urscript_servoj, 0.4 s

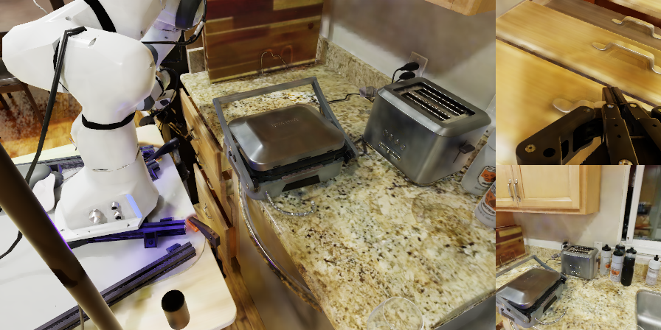R joints 47 72 25 -96 -85 121 119, 254 465 -140, 49 -28 -83, -13 91 -39, 0. Camera 38 -569 664, 31 67 -68, 91 -42 0
servoj([0.8254, 1.2502, 0.4375, -1.6741, -1.4877, 2.1184, 2.0719])
rq_move(254)

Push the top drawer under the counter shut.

servoj([0.8056, 1.2436, 0.3858, -1.6197, -1.5256, 2.1399, 2.0094])
